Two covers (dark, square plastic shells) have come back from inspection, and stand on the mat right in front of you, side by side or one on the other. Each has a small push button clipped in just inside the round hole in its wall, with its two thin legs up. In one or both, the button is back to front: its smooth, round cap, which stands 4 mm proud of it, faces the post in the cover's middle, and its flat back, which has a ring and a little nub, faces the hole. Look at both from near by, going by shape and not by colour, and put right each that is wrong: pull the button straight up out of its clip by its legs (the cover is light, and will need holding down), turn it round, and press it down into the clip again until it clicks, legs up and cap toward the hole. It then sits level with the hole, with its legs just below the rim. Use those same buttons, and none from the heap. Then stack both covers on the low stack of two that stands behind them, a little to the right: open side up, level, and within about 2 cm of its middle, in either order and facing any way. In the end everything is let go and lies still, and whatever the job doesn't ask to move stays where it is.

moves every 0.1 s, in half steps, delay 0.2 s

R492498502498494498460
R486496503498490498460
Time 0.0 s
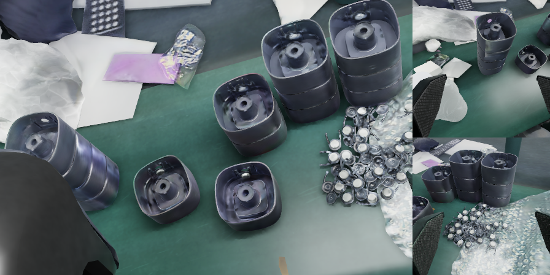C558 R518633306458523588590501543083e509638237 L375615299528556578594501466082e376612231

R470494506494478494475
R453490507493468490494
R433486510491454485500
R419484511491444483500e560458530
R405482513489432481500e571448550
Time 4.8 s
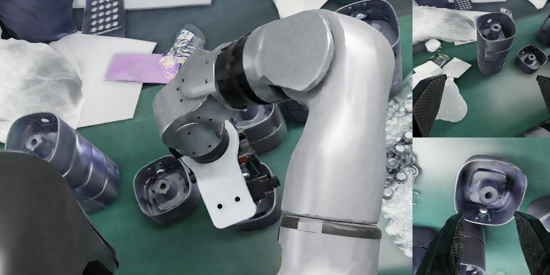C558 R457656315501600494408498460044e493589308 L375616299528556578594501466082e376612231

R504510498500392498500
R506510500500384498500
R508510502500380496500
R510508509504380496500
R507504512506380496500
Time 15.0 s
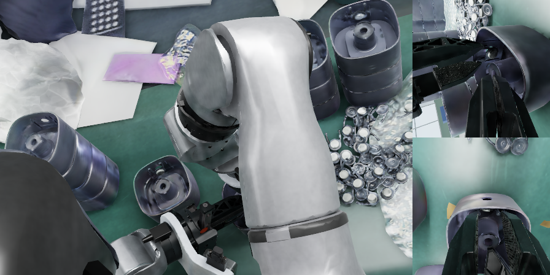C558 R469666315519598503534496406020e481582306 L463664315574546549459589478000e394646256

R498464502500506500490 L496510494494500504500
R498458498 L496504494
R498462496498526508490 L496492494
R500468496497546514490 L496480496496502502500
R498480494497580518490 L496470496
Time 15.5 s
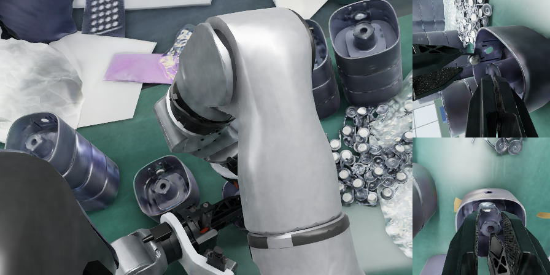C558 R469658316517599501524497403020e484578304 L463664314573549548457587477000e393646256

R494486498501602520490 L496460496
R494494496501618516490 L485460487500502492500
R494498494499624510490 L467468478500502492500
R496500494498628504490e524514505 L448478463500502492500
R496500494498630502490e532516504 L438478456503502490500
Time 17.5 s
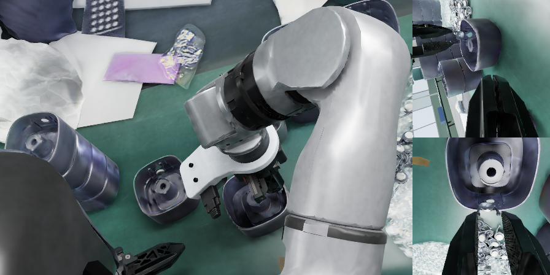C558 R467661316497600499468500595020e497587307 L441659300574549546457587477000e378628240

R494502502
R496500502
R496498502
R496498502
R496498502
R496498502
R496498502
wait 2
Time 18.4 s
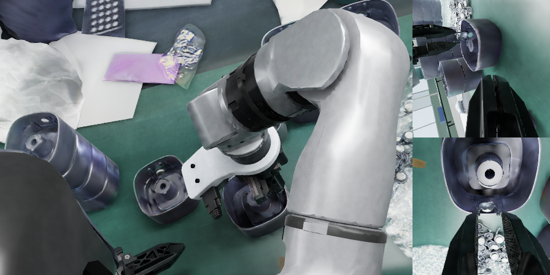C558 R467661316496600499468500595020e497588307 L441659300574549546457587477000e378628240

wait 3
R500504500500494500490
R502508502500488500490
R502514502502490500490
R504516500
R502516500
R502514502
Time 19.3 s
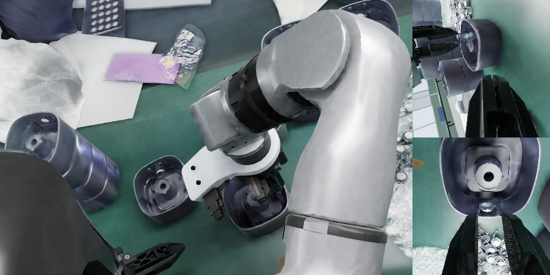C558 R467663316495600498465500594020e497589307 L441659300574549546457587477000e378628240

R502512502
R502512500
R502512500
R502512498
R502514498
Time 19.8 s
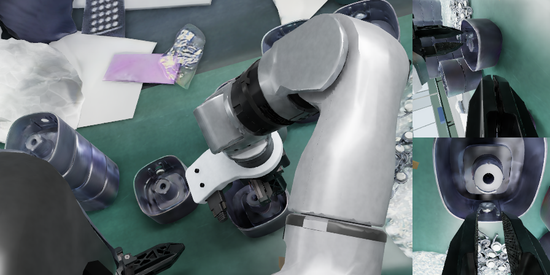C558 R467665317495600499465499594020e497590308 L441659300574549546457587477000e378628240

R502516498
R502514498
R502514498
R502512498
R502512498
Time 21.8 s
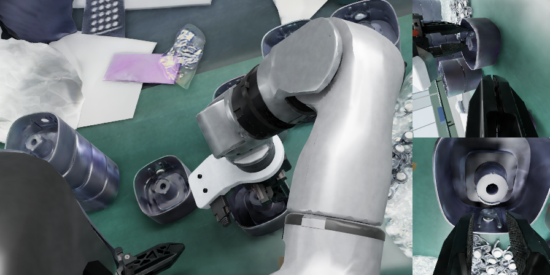C558 R466667316496600499463499593032e495592308 L441659300574549546457587477000e378628240

R466498492
R470502494
R476506495
R486508495
R490506495
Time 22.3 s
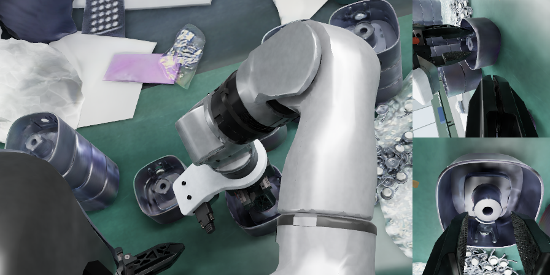C558 R461668315496600500462499592037e491593309 L441659300574549546457587477000e378628240

R492502498
R494498498
R494498498498502502463
R494498498498502502463
R494498498500500502478
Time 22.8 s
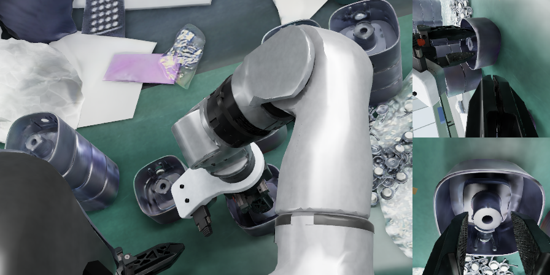C558 R460669315496600500463499593023e490594310 L441659300574549546457587477000e378628240

R496498498500500502478
R498498498500500500478
R498492498
R500486500
R498458500
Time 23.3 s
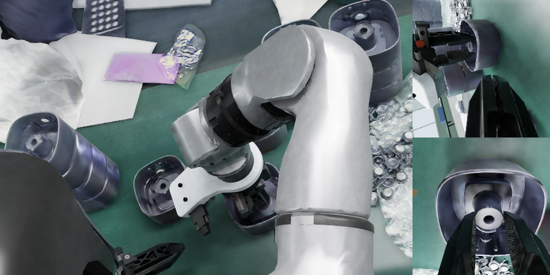C558 R460668315496600500464498593023e491591309 L441659300574549546457587477000e378628240

R500436500
R500408500
R500394500
R499402518498502500490e519450475
R500418534e513470483
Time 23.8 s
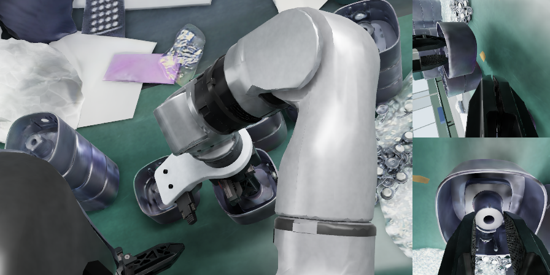C558 R459652316495600501463497593023e492585307 L441659300574549546457587477000e378628240

R498446574502508500490
R496464602504510500490
R497488614504512500490
R503500618506512500490
R506504601506510500490
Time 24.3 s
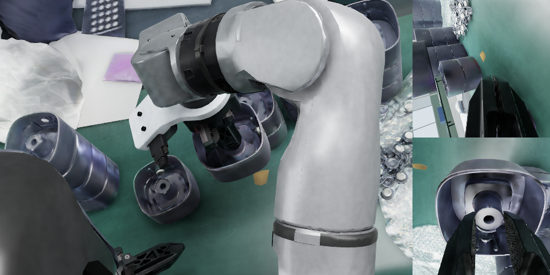C558 R458642329495600497469501595023e491581305 L441659300574549546457587477000e378628240

R507504583506508498490
R507502552506506498490
R508502533506504498490
R509498519506504498490
R507498512
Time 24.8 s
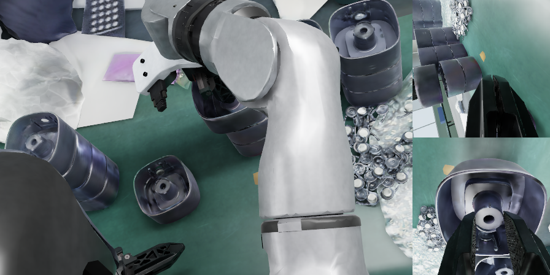C558 R458644343494600498474500597023e485587308 L441659300574549546457587477000e378628240

R507496510
R508496508
R508496508
R508496508
R506496506
R504496506
R502496504
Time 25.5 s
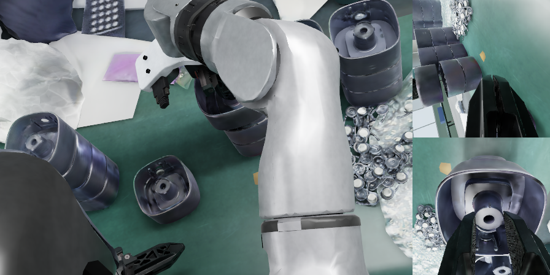C558 R458645344495600499474500597023e485588308 L441659300574549546457587477000e378628240

R500496504
hold
hold
hold
hold
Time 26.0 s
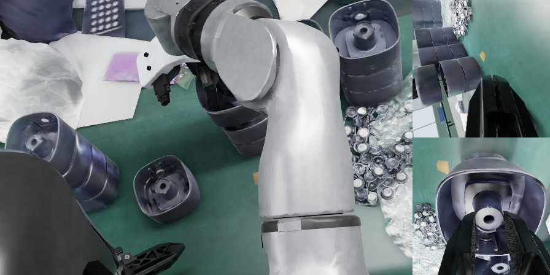C558 R459644344495600500475499597023e485588308 L441659300574549546457587477000e378628240

R500504498
R502508498
R504512496
R506514496
R506518496
R504518496
R502514496
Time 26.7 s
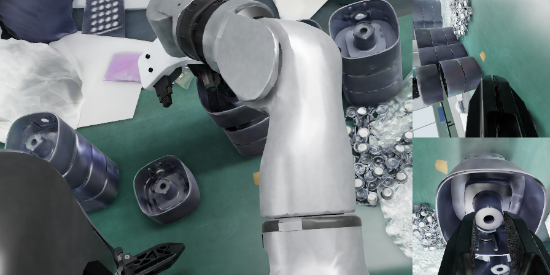C558 R459646344495600501474498597023e485588309 L441659300574549546457587477000e378628240

R500514496
R500518496
R500516494
R502514496
R502518496
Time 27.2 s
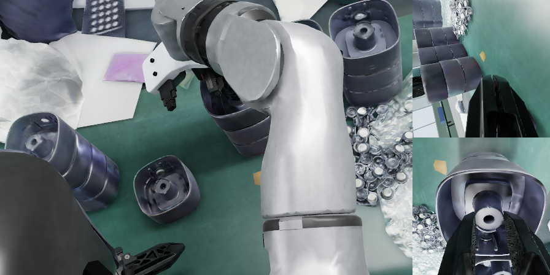C558 R459647344495600500474498597023e485589309 L441659300574549546457587477000e378628240

R500500500500500500490
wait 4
R500502500500500500520
R500502500500500500520
R500502498500500500516
hold
hold
hold
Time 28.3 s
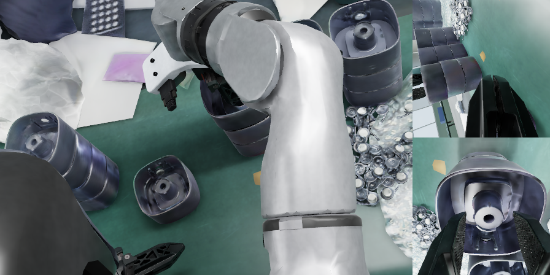C558 R459647344495600501474498597042e485589309 L441659300574549546457587477000e378628240

hold
R500494500498500500500
R500486500496500500500
R498470500496496500500
R494458500498492500500
R480456491500470500500
R471458486502452500500
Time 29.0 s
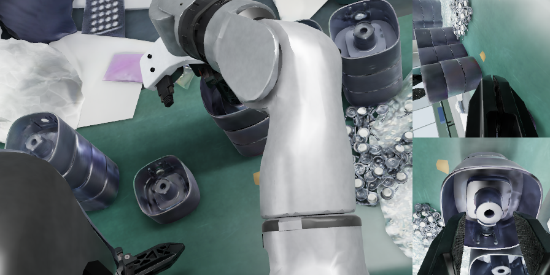C558 R458642344495600499471500596042e485587308 L441659300574549546457587477000e378628240

R451472473500420500500
R436484462500398500500
R424494458500382500500
R421500453500376502500
R422512457500386502500
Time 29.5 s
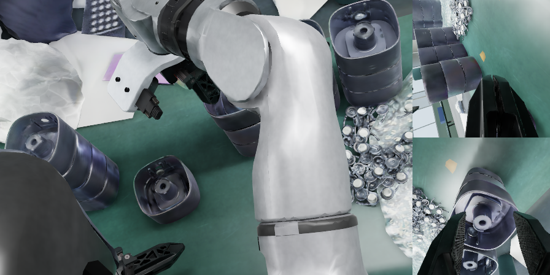C558 R448638337496600496423500564042e481586307 L441659300574549546457587477000e378628240

R430528460500400502500
R436548464500418502500
R440562468500430502500
R447564473500446502500
R457558479500456502500
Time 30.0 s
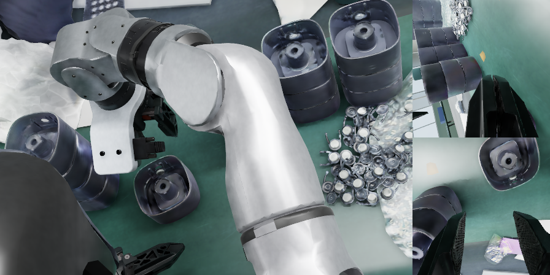C558 R432646326500600493400500494042e471592307 L441659300574549546457587477000e378628240

R473542488502472502500
R484530495502480500500
R496514502502490500500
R500508500
R506502502
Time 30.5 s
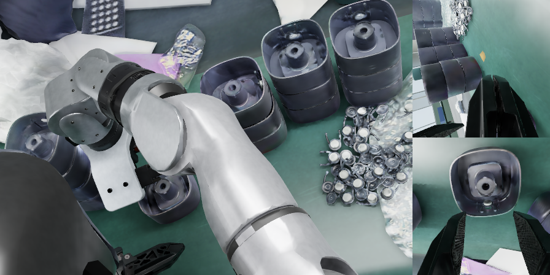C558 R425655322499600494405497470042e461601304 L441659300574549546457587477000e378628240

R504502500
hold
hold
hold
hold
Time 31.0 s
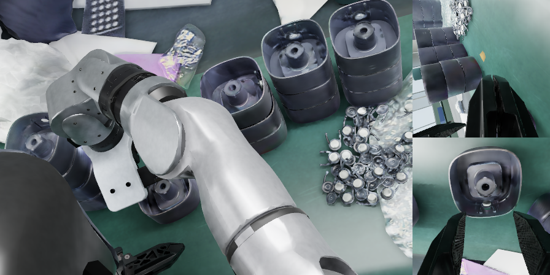C558 R426655323500600495405498470042e461602303 L441659300574549546457587477000e378628240

hold
hold
hold
hold
hold
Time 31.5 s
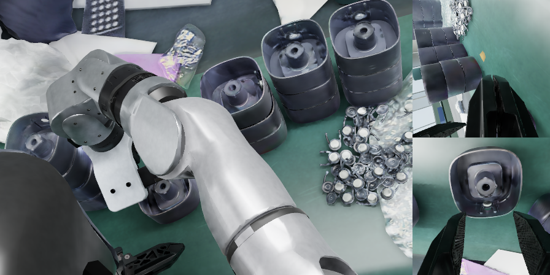C558 R426656323500600494405498470042e461602303 L441659300574549546457587477000e378628240

R502512496500502498500
R502522492
R507544490
R510560493
R508558496
R504550500
R504530504
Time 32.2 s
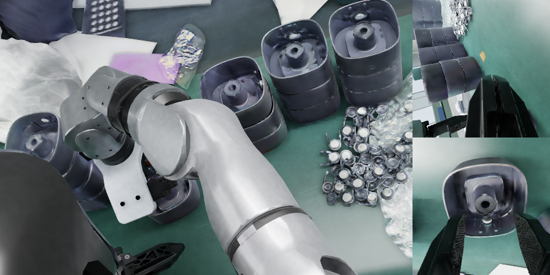C558 R426665320500600493404498471042e461605303 L441659300574549546457587477000e378628240

R506514508
R506506506e494510494
R506504504
R504502500500498498460
R502502498498498498460
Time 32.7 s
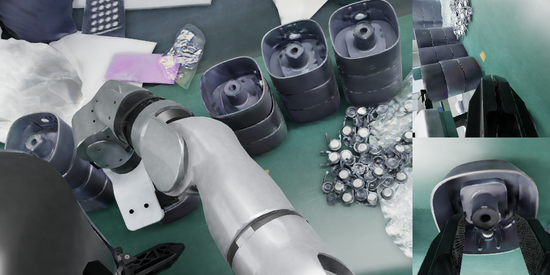C558 R426668321500600494404498472042e460609302 L441659300574549546457587477000e378628240

R502502500500500498474
R502502500500500500478
R502502498500500500478
R500502496500498498478
hold
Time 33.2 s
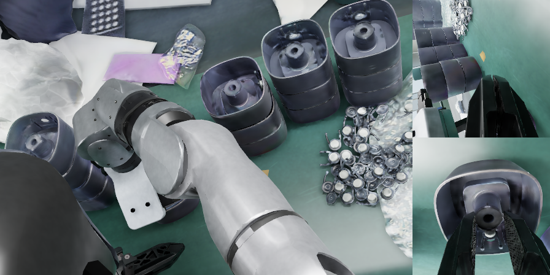C558 R426668321500600494404498471023e459609301 L441659300574549546457587477000e378628240

hold
hold
hold
R502498498
R502492498
R512486493498516500490
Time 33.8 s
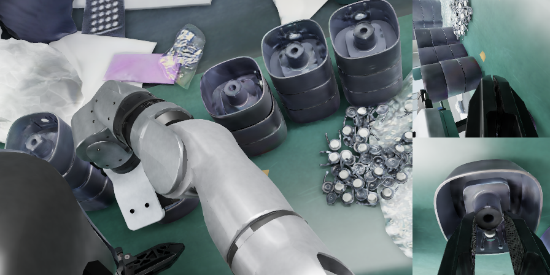C558 R426668321500600494404499471023e461608303 L441659300574549546457587477000e378628240

R521482491500530500490
R535484478500558502490
R542490464500574504490
R554492461500588502490
R556494459502592502490
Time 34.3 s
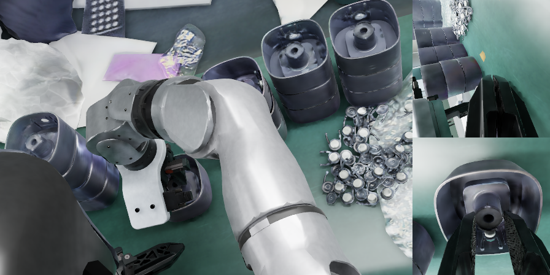C558 R435667320501600494400501500023e471602308 L441659300574549546457587477000e378628240

R560494463502594500490e564498508
R564492466502594500490e562510506
R560490469504594502490
R560488469504594500490
R556492471504584500490
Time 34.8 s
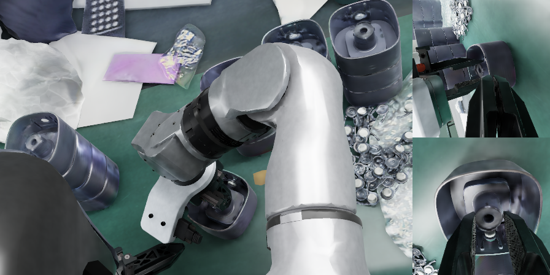C558 R449667313497600496426501567023e486601310 L441659300574549546457587477000e378628240

R551492477504576500490
R531494488504548500490
R518498497504528500490
R508500502504512500490
R504502502
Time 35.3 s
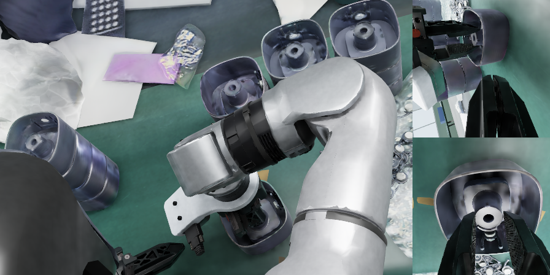C558 R459668309495600499467499594023e495608309 L441659300574549546457587477000e378628240

R506502500
R506502500
R504502500500502498516
R504502500500502498516
R504502498500502498512
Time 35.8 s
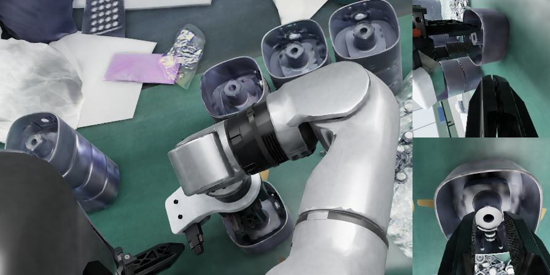C558 R459668309495600500468499595025e495609309 L441659300574549546457587477000e378628240

R498496500
R496496502e500490502
R496496500
hold
R500492502
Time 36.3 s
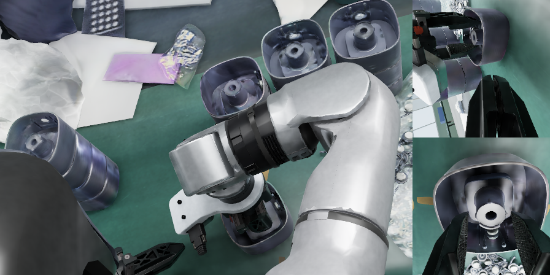C558 R460668309497600500469499595037e495609309 L441659300574549546457587477000e378628240

R500486502
R500470502500496500500
R498458502500490502500
R502460502500462502494
R504470498498436502494e510418495
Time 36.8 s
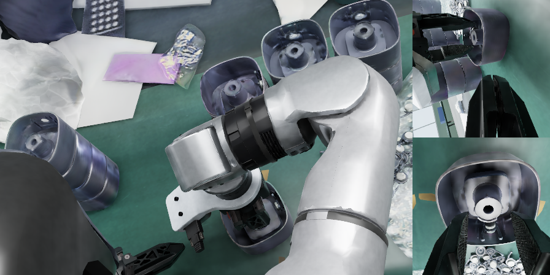C558 R460663310497600500465499594036e496602308 L441659300574549546457587477000e378628240

R508486498498400500500
R512498493496380498500
R516504495496368498500
R516502497496364498500
R516500499498364498500e523500491
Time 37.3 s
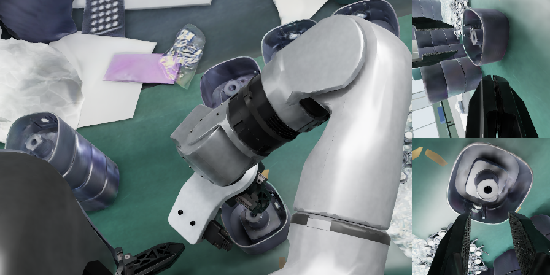C558 R461659309496600497414498551032e499591307 L441659300574549546457587477000e378628240

R518498503498364498500e516506495
R518496505500366498500
R516492507500364498500
R516492503498366498500
R518490505498368498500e492516508
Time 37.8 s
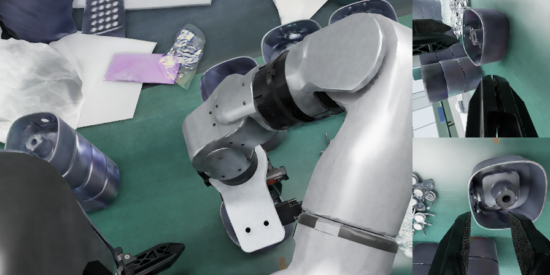C558 R465658308501600494418498443032e501591306 L441659300574549546457587477000e378628240

R518490505498370494500e493528510
R516490509498370492500
R513488513501374484500
R513488517505380476500
R509490521511410479500
